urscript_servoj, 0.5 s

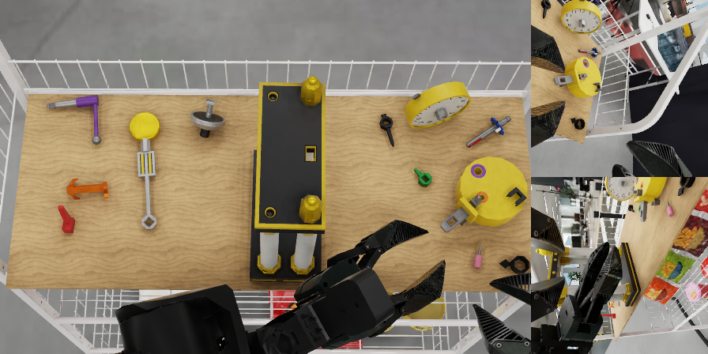R joints -45 -88 87 -120 119 15 -9, 425 -196 188, 60 72 -34, -77 64 1, 28. L joints -52 27 -88 -95 48 14 14, 497 -150 108, 53 -75 -39, -85 -49 -21, 34. Camera 238 30 1025, 35 0 -94, 1 -100 0
servoj([-0.7914, -1.5375, 1.5253, -2.0962, 2.0692, 0.2643, -0.1519]) # right
rq_move(179) # right
servoj([-0.9123, 0.4776, -1.5392, -1.6596, 0.8422, 0.2402, 0.2357]) # left
rq_move(163) # left

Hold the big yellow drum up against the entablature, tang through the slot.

servoj([-0.8844, 0.3519, -1.4496, -1.4939, 1.0308, 0.3328, 0.2539]) # left
rq_move(162) # left
